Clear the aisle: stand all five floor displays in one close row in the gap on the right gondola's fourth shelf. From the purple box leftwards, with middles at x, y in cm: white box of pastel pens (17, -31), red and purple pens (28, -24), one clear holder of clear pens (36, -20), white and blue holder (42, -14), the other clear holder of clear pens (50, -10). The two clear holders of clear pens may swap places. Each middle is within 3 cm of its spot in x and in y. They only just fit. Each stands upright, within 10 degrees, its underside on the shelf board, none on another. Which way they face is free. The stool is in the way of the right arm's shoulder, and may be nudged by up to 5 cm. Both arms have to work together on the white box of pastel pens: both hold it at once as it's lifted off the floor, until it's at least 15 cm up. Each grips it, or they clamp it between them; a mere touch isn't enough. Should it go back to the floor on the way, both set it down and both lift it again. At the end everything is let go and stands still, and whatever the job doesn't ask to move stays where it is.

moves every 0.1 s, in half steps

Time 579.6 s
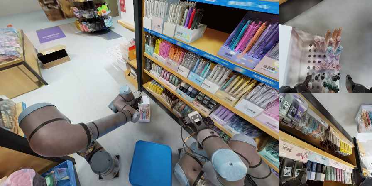C550 R566637329505549587400505503088 L490712376526597500500500400067

L500500498500500500509
hold
hold
hold
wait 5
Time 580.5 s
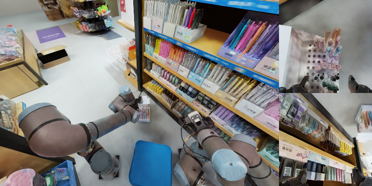C550 R566637329505549587400505503088 L490712375525597500500500400076

L500500500498500484500
L502498500498500469500
L502498502499500455500
L500498500500500445500
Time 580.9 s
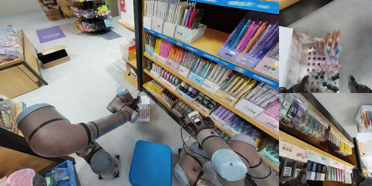C550 R566637329505549587400505503088 L490712375535594500500500400076

L500496500501500441500
L500496500501500437500
L500494500501500437500
L498494500499500437500
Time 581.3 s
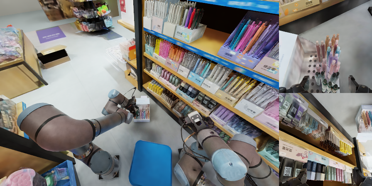C550 R566637329505549587400505503088 L490712376558582500500500400076

L498494500499500437500
L498492498499500437500
L498492498501498437500
L498492498501498437500
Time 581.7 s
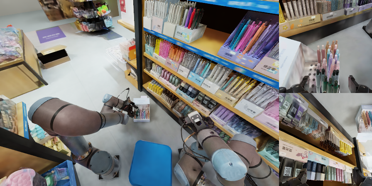C550 R566637329505549587400505503088 L490711376577564500500500400076

L498492498501498437500
L498494498499500437500
L499494496499500451500
L499498496499500467500
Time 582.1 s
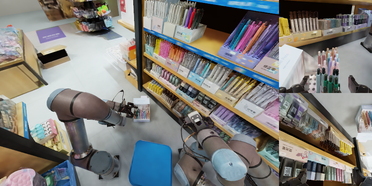C550 R566637329505549587400505503088 L491710376590543500500500400076

L498498498501500482500
L498498500501500490500
hold
R498500502
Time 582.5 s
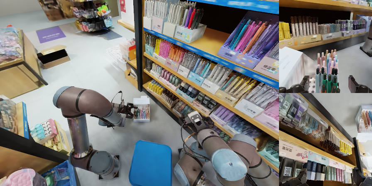C550 R566637329505549587400505503088 L490710375593538500500500400076

R489502506497502506500
R478504515492506511500
R462510525487510516500
R446514536480516523500
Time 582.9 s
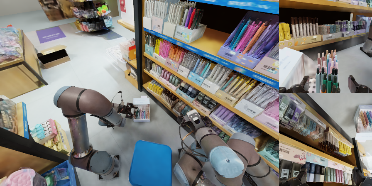C550 R564637330505551586400502504088 L490710375593537500500500400076

R430520546475522531500
R415528558468526536500
R403538566464534541500
R391550577459540544500
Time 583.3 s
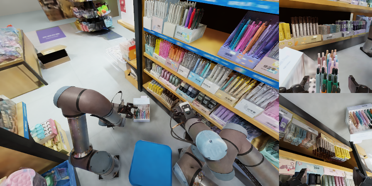C550 R554640337505562578402488516088 L490710376593537500500500400076

R384562584456548548500
R379576591452556549500
R377590595450564549500
R376604599449570547500
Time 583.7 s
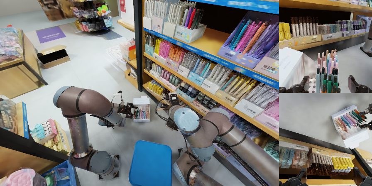C550 R540649347506577563412474540088 L490710376593537500500500400076

R376616599447576545500
R380628597447582543500
R387638596448584539500
R393644591449586533500
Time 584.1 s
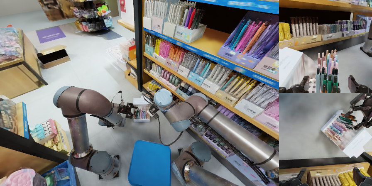C550 R525663359508590542435473571088 L490710376593537500500500400076

R402648585451586527500
R412648578452586523500
R421644569455582518500
R430636560459576514500
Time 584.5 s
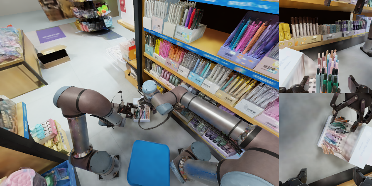C550 R514681369509598520467484593088 L490710376593537501500501400076

R442624550464570509500
R453608542471560506500
R463588531475548504500
R474564522481536503500
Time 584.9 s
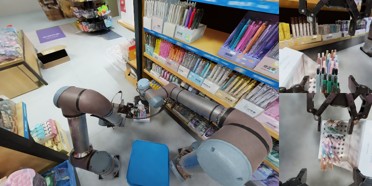C550 R509693374509599506490495599088 L490710376593537500500500400076

R484542514488522502500
R491524509494512501500
R495512505496506499500
R497506504
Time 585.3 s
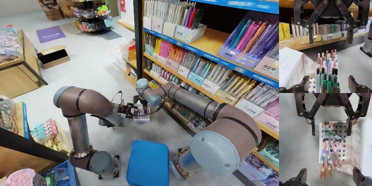C550 R507698375509600500499500600088 L490710376593537500500500400076

hold
hold
hold
hold
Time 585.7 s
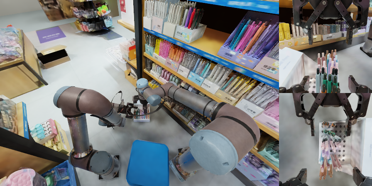C550 R506698375509600499500501600088 L490710375593537500500500400076

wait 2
R500512500
R500522500
R500532500502502500500
R502538498
R502538498
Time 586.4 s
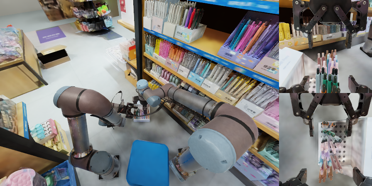C550 R506701376509600500500500600088 L490710375593537500500500400076

R502536498
R502530500
R500528500
R500526500
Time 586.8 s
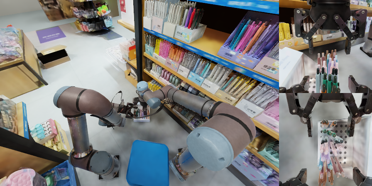C550 R506705376509600500501500600088 L490710375593537500500500400076

R500526500
R500524500
R502522498
R502520498
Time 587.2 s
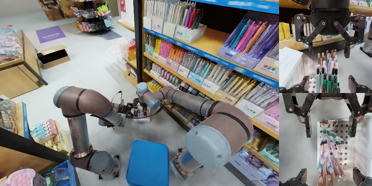C550 R506708376509600500501500600088 L490710375593537500500500400076

R502518498
R502516498
R500516500
R500514500500502500500
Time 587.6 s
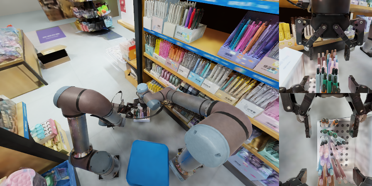C550 R506710376509600500501500600088 L490710375593537500500500400076

R500512500
R502512498
R502512498
R502510498
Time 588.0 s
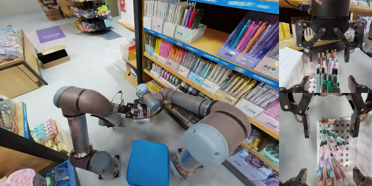C550 R506711376509600500501500600088 L490710375593537500500500400076

R500510498
R500510500
R500510500
R500510500
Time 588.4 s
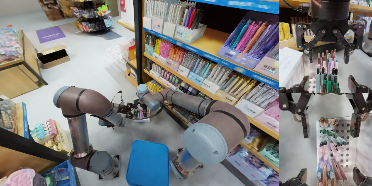C550 R506712376509600500502500600088 L490710375593537500500500400076

R500510498
R500510498
R500510498
R500508498500500500460 L500500500500500500460
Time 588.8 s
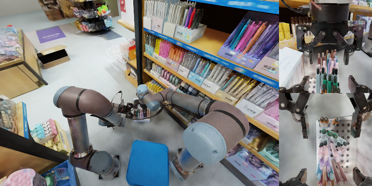C550 R506713376509600500502500600088 L490710375593537500500500400076

R500506498500500500460 L500500500500500500460
R500504498500500500460 L500500500500500500460
hold
R500502498500500500460 L500500500500500500460
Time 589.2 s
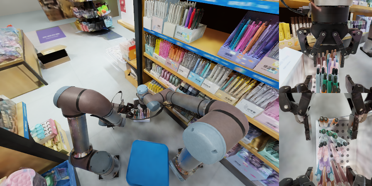C550 R506713376509600500502500600066 L490710375593537500500500400066

R500502498498500500460 L500500500500500500460
R500502498498500500460 L500500500500500500460
R500502498498500500460
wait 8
R500484498 L500482500
R500466498 L500464500
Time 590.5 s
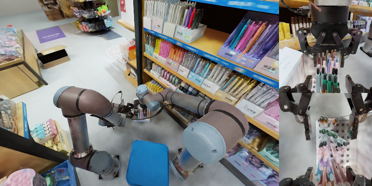C550 R506713376509600500502500600067 L490710375593537500500500400066

R500426498 L500424500
R500388498 L500390500
R500358500 L500362500
R502340500 L500344500
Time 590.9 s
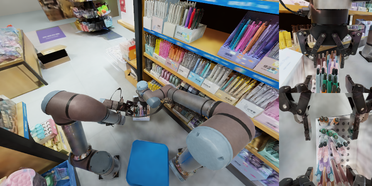C550 R506702376509600499502501600067 L490698375593537500500500400066

R500330500 L500334500
R500326500 L500330500
R500328500 L500332500
R500332498 L500336498
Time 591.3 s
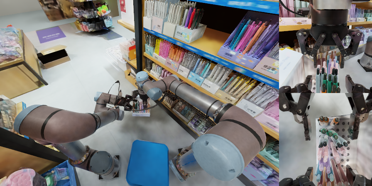C550 R506682376509600499502501600067 L490679376593537500500500400066

R500372498 L500376498
R500410498 L500416498
R500446498 L500452498
R502470500 L502476500
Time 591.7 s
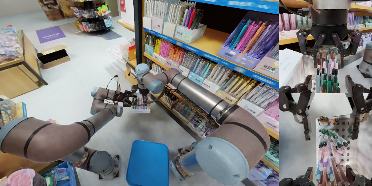C550 R506671376509600499502501600067 L490667375593537500500500400066

R502484500 L502488500
R502490500 L502494500
R502492500
R502494502
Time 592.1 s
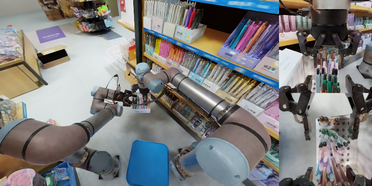C550 R506669376509600499502501600067 L490666375593537500500500400066

R500494502
hold
hold
hold
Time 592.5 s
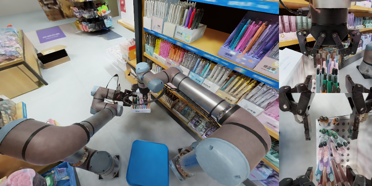C550 R507669376509600499502501600067 L490665375593537500500501400066

R500500500502500500514
R500502500502500500514
R500502500502500500514
R500502500500500500514
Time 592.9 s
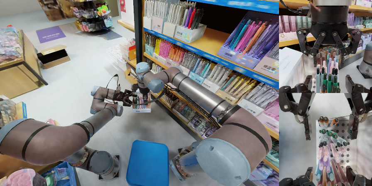C550 R507668376509600500502500600073 L490665375593537501500501400066

R500504500500500500514
R501506496
R500506498
R498504498
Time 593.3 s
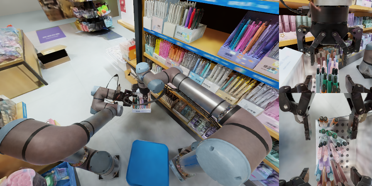C550 R507669376509600500502500600080 L490666375593537500500500400066

hold
hold
hold
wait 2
R500462500500500500508
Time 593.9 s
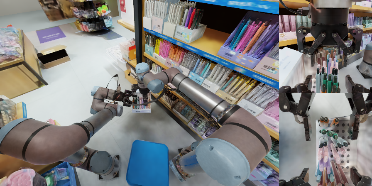C550 R506669376509600500502500600080 L490666375593537500500500400066

R498426502500500500508
R496392501500500500508
R494370501500500500508
R496394501
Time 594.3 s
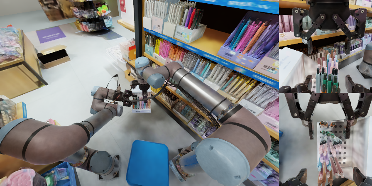C550 R506658376509600499502500600088 L490666375593537500500500400066

R496424499
R498456500
R500478500
R500490500
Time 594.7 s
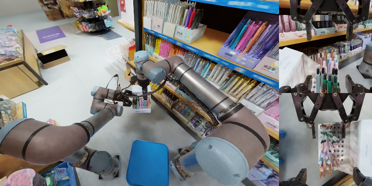C550 R506651376509600499502501600088 L490666375593537500500500400066

R500494500
hold
hold
hold
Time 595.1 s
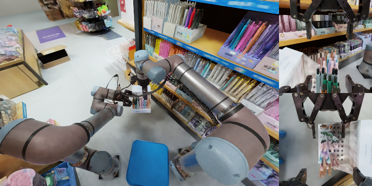C550 R506651376509600499502500600088 L490666375593537500500500400066

hold
R502500498502498500500
R509494491504492501500
R519486483510482499500
R531474468514470498500
R543462456521458497500
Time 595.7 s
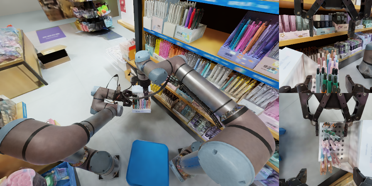C550 R507649374509600503495497600088 L490666375593537500500500400066

R555454443527448494500
R569446433533438493500
R580442423538430488500
R592442415541422484500
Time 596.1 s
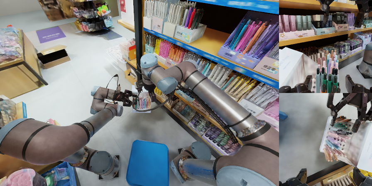C550 R515643366509598518471485594088 L490666375593537500500500400066

R601444408546418479500
R609448403549414473500
R616454402549414469500
R620460401552416463500
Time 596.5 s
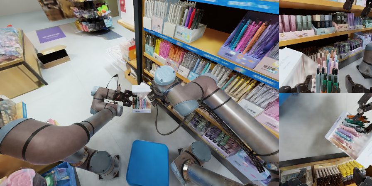C550 R527636355508591540438473574088 L490666375593537500500500400066

R624468403553418459500
R625478405553422453500
R624488411552428451500
R620496417550434449500
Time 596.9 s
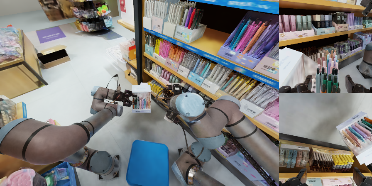C550 R542633343506578562414473543088 L490666375593537500500500400066

R614504424548442449500
R607510431546448450500
R600516440544456452500
R591520449539462455500
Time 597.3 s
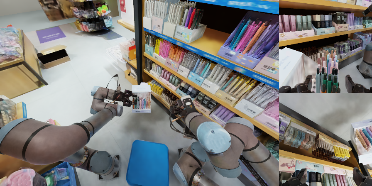C550 R555633335505564577402487517088 L490666375593537500500500400066

R579522457534470459500
R566520465528476464500
R552518473523482471500
R537514481515488480500
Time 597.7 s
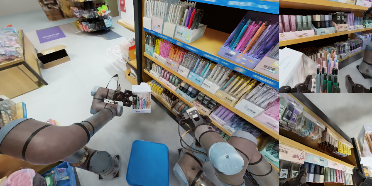C550 R564636330505553585400500506088 L490666375593537500500500400066

R524510487510492487500
R513506492505496493500
R507504497
R504502499
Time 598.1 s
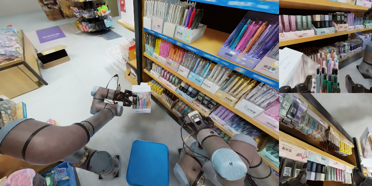C550 R566637329505550587400504503088 L490666375593537500500500400066

hold
L499456510500504500490
L497410520500508500490
L500368528498514500490
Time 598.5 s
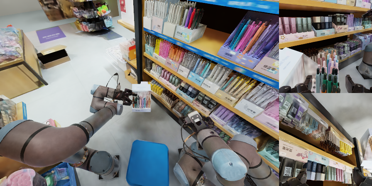C550 R566637329505550587400505503088 L490662377593537499499500400066

L503340533498518500490
L510324530500520500490
L509360522500516500490
L514356516500518500490
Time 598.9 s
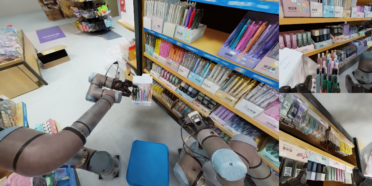C550 R566637329505549587400505503088 L491645380592538493492500400066

L523354507500520500490
L532340503500522500490
L544328490500524500490
L551324481500526500490
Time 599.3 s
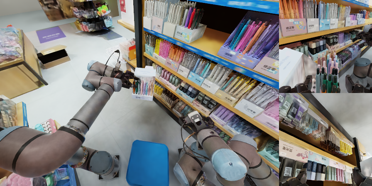C550 R566637329505550587400505503088 L495624381591538484483500401066

L541366482498520500490
L547368473498518500490
L550366465498516500490
L559356454500514500490
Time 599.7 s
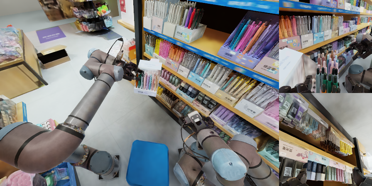C550 R566637329505550587400505503088 L500607378590538477475500403066

L568346448500514500490
L574344438500510500490
L558382450
L561382446
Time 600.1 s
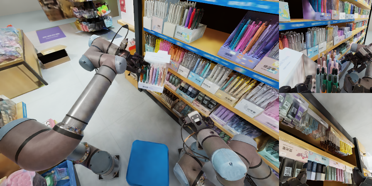C550 R566637329505550587400505503088 L509590372589538473470500404066

L565380441500494500490
L575370434500488500490
L583362430500478500490
L590356428500470500490
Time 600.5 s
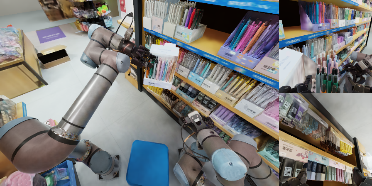C550 R566637329505550587400505503088 L517575365589538476474500403066

L571388446500474498490
L574390450500464498490
L576390455498456498490
L581390459498448498490
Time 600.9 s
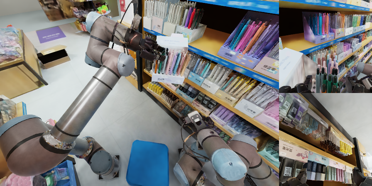C550 R566637329505550587400505503088 L527562358592539489488500401066

L584388464498440498490
L581394472501436496490
L576400479501434496490
L571408486501434496490
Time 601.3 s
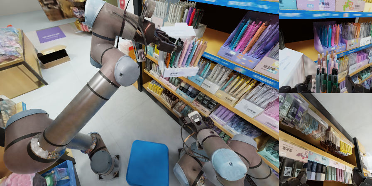C550 R566637329505550587400505503088 L536551355592539509510500401066

L566414492501434496490
L561422497501434496490
L559428501500434498490
L554432502500434498490
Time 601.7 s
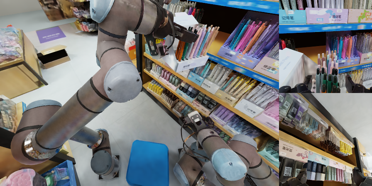C550 R566637329505550587400505503088 L545540354585538537540500408066

L556438506500434498490
L542454504500450498490
L528468502500466498490
L516482500500480500490
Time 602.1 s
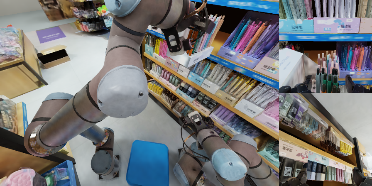C550 R566637329505550587400505503088 L550534354575538555559500419066

L508492501500490500490
L504496501
hold
hold
